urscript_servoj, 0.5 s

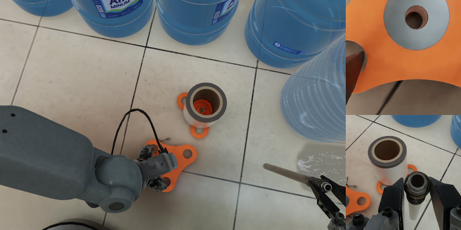R joints -37 -8 -40 128 62 1 -4, 355 -212 380, 55 55 -63, 71 -71 0, 22. L joints 14 -59 89 -93 -89 21 -38, 263 51 33, 18 -18 -97, -69 -72 0, 87. Camera 290 28 772, 18 7 -98, 41 -91 1
servoj([-0.6433, -0.1311, -0.6953, 2.2265, 1.0905, 0.0132, -0.0735]) # right
rq_move(199) # right
servoj([0.2437, -1.0375, 1.5533, -1.6273, -1.5548, 0.3586, -0.6718]) # left
rq_move(36) # left

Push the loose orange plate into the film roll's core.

rq_move(255) # right
servoj([0.1083, -0.9096, 1.4904, -1.9549, -1.7027, 0.4636, -0.8651]) # left
rq_move(86) # left
